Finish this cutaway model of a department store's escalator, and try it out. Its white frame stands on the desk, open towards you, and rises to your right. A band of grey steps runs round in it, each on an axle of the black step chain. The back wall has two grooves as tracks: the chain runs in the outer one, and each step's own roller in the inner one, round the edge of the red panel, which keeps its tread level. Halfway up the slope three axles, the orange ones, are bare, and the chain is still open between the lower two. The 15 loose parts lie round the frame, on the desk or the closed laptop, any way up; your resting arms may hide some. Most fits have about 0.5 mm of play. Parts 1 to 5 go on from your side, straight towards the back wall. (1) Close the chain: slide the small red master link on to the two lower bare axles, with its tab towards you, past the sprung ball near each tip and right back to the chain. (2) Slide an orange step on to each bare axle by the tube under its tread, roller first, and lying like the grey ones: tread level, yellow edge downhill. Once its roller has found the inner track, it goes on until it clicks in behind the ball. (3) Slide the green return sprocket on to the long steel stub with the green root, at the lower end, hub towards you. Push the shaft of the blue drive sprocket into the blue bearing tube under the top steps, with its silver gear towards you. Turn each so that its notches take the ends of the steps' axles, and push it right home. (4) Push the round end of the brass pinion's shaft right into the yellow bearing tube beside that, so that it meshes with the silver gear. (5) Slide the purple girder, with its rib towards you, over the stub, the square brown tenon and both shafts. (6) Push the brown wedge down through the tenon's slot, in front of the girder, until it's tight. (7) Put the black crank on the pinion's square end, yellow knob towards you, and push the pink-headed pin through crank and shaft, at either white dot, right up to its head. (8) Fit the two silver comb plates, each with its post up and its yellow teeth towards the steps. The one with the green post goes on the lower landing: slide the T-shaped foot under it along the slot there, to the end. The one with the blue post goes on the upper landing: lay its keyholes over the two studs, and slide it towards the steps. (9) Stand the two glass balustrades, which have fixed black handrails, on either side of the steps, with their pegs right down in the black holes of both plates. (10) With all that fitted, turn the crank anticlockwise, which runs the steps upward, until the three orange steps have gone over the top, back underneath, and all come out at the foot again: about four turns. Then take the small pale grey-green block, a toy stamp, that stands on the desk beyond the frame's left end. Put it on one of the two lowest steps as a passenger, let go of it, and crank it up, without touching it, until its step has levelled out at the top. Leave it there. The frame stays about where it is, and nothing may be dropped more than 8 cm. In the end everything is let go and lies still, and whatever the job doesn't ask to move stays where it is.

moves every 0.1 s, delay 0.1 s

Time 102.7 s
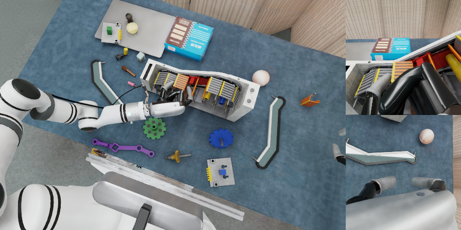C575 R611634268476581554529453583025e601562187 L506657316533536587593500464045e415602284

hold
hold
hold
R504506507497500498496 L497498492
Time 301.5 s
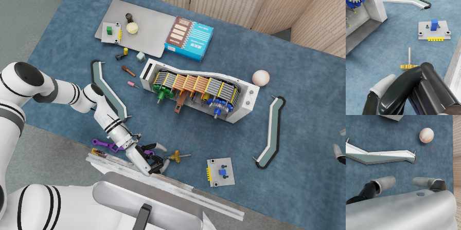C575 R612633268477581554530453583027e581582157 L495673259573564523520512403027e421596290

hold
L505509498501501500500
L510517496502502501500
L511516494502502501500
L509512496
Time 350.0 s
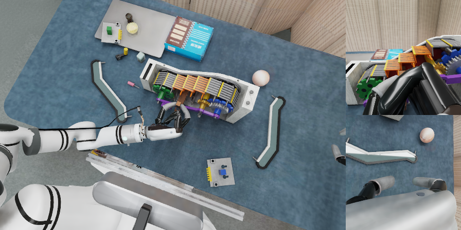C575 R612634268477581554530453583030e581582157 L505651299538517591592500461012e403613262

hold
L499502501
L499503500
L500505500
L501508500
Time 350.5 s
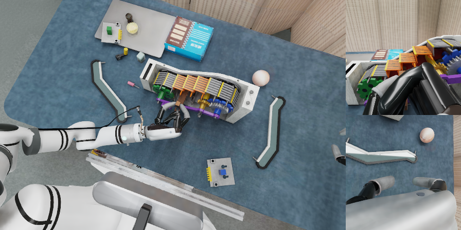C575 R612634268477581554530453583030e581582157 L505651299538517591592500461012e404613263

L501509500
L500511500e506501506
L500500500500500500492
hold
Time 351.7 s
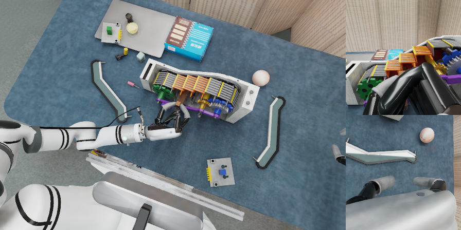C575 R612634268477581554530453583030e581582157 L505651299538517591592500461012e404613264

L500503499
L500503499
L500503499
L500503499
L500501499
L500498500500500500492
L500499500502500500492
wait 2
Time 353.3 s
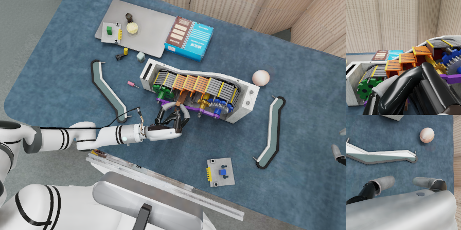C575 R612634268477581554530453583030e581582157 L505651299538515591592501461012e404613264

L500504501
L500505501
L500506501
L500507501
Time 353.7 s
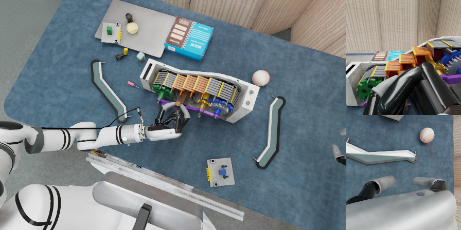C575 R612634268477581554530453583030e581582157 L505651299539514591592500461012e405614264

L500509501
L500511501
L500500500500500500492
hold
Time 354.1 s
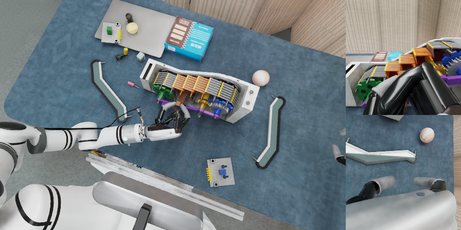C575 R612634268477581554530453583030e581582157 L505651299539513591592499461012e406614264

hold
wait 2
L499502500
L498503501499500503492
L498503501
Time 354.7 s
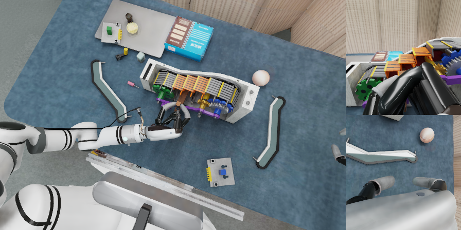C575 R612634268477581554530453583030e581582157 L505651299539514591592500461012e406614264

L499503501
L499503500
L499503500
L500503501
L500503501
L500503500
L500503500
L500500500
L499498500500500500492
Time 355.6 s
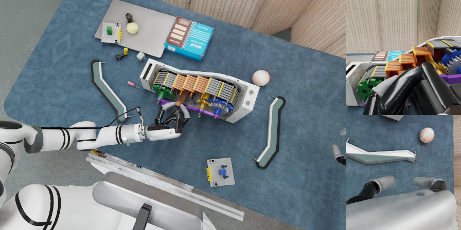C575 R612634268477581554530453583030e581582157 L505651299538515591592501461012e404613264

L499498499498500501492
L499498499495500502492
L500499499496500501492
hold
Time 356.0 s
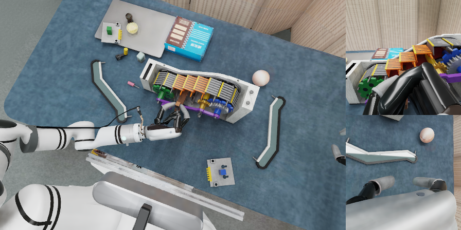C575 R612634268477581554530453583030e581582157 L504651299538520590592501461012e402611264

hold
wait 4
L500500500
L500501500
L500502500
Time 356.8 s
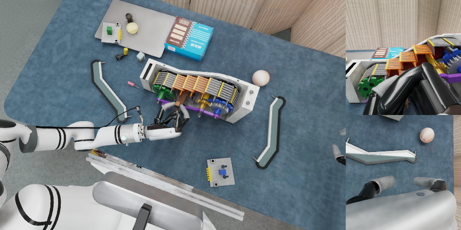C575 R612634268477581554530453583030e581582157 L504651299538520590592500461012e402611264

L500503500
L500504500
L501505500
L501506500
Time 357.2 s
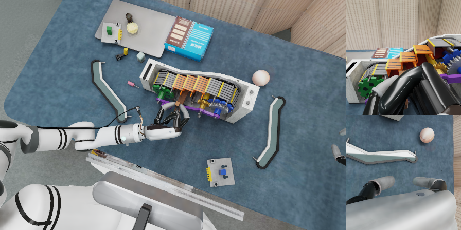C575 R612634268477581554530453583030e581582157 L504651299538519590592499461012e403612264

L500507500
L500508500
L500510500
L500513500
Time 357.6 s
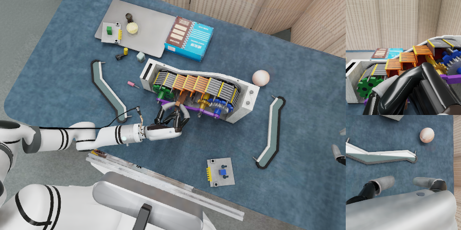C575 R612634268477581554530453583030e581582157 L505651299538518591592498461012e404613264

L500500500500500500492
hold
hold
hold
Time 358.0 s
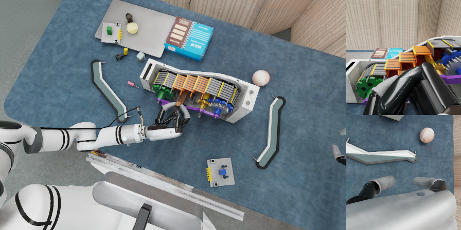C575 R612634268477581554530453583030e581582157 L505651298539518590592498461012e404613264

L499503501500500502492
L499504501499500504492
L499503501499500503492
L498503501
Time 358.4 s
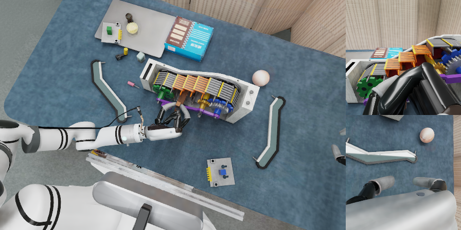C575 R612634268477581554530453583030e581582157 L505651298539520590592500461012e403612264

L499503501
L499503501
L499503501
L499503501
L499503501
L499503501
L499500501
L499498501500500500492
L499498501501500498492
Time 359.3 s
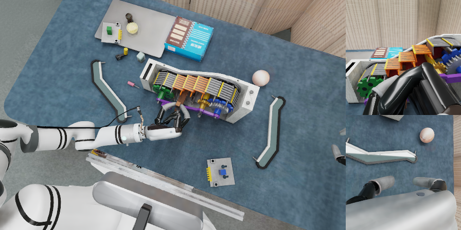C575 R612634268477581554530453583030e581582157 L505651298538520590592500461012e403612264

L500499501502500497492
L502498500502500497492
L502496499
L502495499
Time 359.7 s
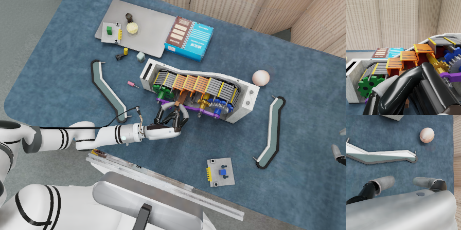C575 R612634268477581554530453583030e581582157 L504652299538518591592500461012e404613264

L502495499
L502495499
L502496499
L502497499
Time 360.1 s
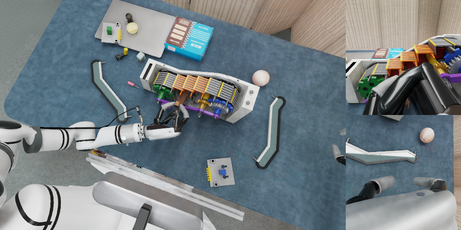C575 R612634268477581554530453583030e581582157 L504652299538518591592499461012e404613264

L502497499
L502498499
L501500499
L501501499
L501502499
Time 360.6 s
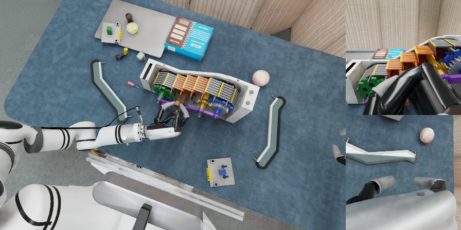C575 R612634268477581554530453583030e581582157 L504652299538517591592499461012e405613264

L502503498
L502503498
L501503498
L501504498
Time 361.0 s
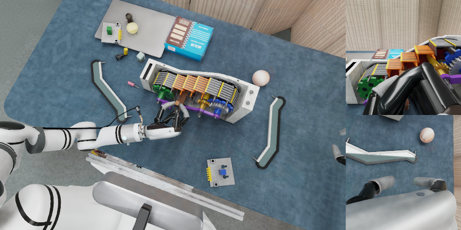C575 R612634268477581554530453583030e581582157 L504652300538516591592498462012e406614264

L501505498
L502506498
L502508498
L501509498e508502504
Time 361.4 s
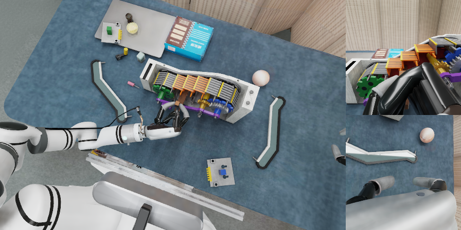C575 R612634268477581554530453583030e581582157 L504654300538516591592498462012e407615264

L501511498e508502504
L501509499
L501507499
L501509499
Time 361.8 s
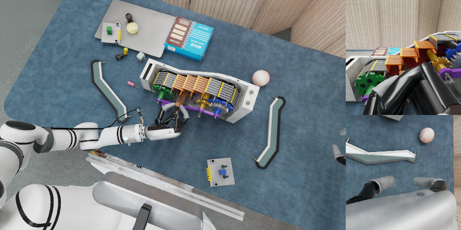C575 R612634268477581554530453583030e581582157 L504656300539515591592498461012e410616264

L501512499
L501512499
L500500500500500500492
hold
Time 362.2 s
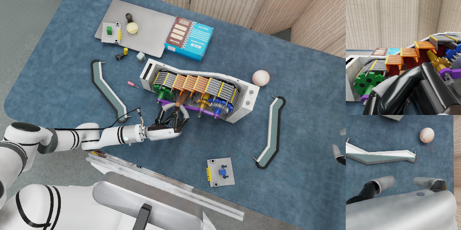C575 R612634268477581554530453583030e581582157 L504656300539514591592496461012e412617264

hold
hold
hold
L500501498499500502492
L501501497498501504492
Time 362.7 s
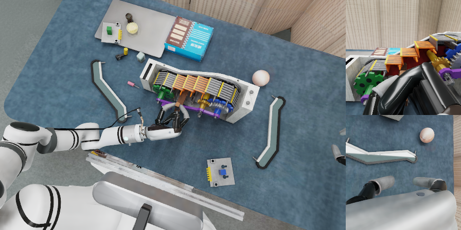C575 R612634268477581554530453583030e581582157 L505656300539515591592497461012e411617264

L501504498498501502492
L500507498
L500506499
L501506499
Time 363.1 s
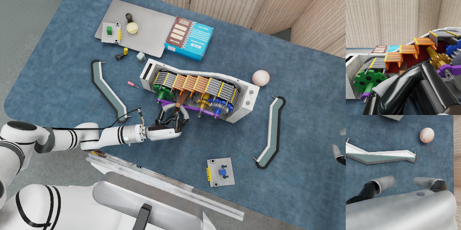C575 R612634268477581554530453583030e581582157 L505658299539517591592498461012e411616264

L501507499
L500506498
L500505498
L500505498
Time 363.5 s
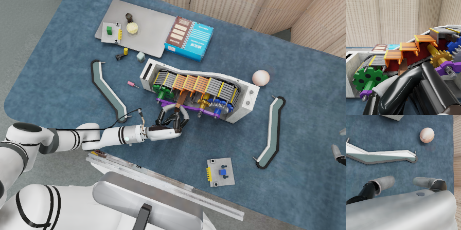C575 R612634268477581554530453583030e581582157 L505659300539517591592498461012e413617264

L501505498e504500504
L501505498e504499504
L500505498
L500505498
